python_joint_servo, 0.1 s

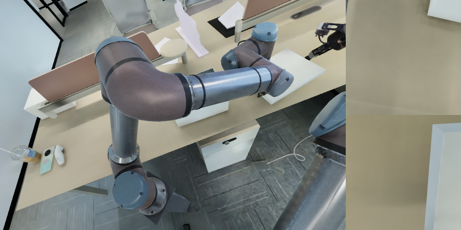R joints 84 -31 39 -103 -61 -57, 898 -122 371, 14 47 -87, -81 56 17, 0. L joints 59 -60 87 -119 -90 4, 645 56 352, 3 -3 -100, 56 83 0, 88. Camera 88 -1 1012, 35 45 -82, 49 -84 -25
right.servo_j([1.469, -0.545, 0.679, -1.804, -1.073, -0.991])
right.gripper.move(0.000)
left.servo_j([1.030, -1.042, 1.519, -2.080, -1.569, 0.066])
left.gripper.move(0.088)

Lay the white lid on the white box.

right.servo_j([1.474, -0.557, 0.638, -1.743, -1.070, -0.990])
left.servo_j([1.030, -1.072, 1.488, -2.035, -1.568, 0.068])
